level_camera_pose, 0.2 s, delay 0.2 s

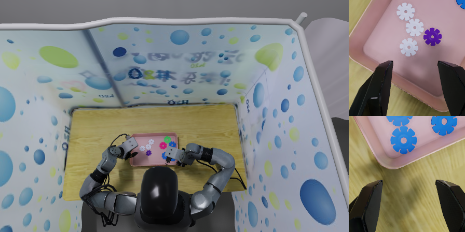R 49 1036 167, -16 98 15, 38 -8 92, 50. L -186 1037 210, 47 83 29, 53 0 -85, 42. Camera 1134, 2 93 36, 100 -2 0
R512759292484598515538492592050 L453759302547583529553500415042

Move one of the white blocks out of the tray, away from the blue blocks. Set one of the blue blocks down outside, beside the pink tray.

R508760294490599509534495594050 L455761305546585527549501413042
